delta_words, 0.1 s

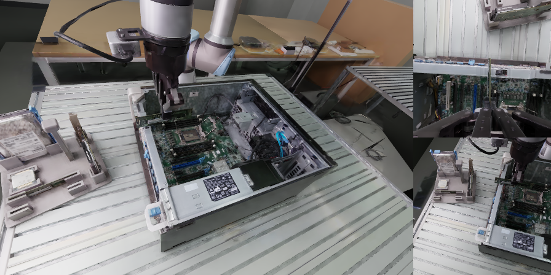R -44 278 316, 0 100 -1, -45 0 89, 2. Camera 500, 13 73 67, 98 -18 0

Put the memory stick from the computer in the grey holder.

R left 22 near 12 ccw 1 close 2
